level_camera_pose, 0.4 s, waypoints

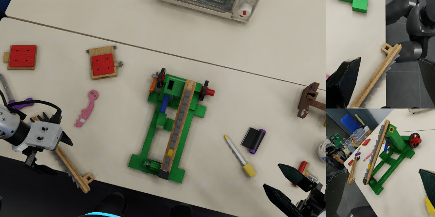R 225 632 27, -71 14 69, 60 62 50, 81. L -223 693 74, 58 74 -36, -24 -27 -93, 68. Camera 808, 0 97 26, 100 0 0
R556658257429514569560562550081 L444673268558574464476473407068

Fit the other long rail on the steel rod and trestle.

R560647252433525570572546552082 L440679269527588462451478416068
